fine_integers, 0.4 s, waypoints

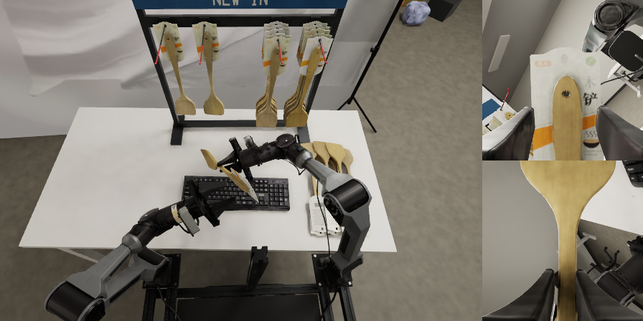R 285 84 251, -15 93 -35, -52 -37 -77, 15. L 141 60 361, 28 -92 29, -49 -40 -78, 50. Camera -146 24 1016, 51 0 -86, 0 -100 0
28467,8384,25079,-19117,4398,5071,1533,14066,6001,36052,7617,-15473,23031,5030

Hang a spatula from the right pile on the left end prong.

28484,8360,25083,-19097,4398,5076,0,16211,2990,36052,7616,-15067,23325,4978
